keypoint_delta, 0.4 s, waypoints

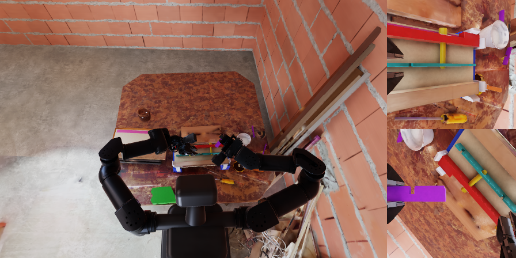R 167 1052 541, -8 75 65, -78 -45 43, 20. L -1 1196 517, 65 76 2, 6 -2 -100, 18. Camera 1328, -1 87 50, 100 1 0

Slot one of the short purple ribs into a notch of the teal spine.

R500500500484491509516509491 L534472523540448475528478476
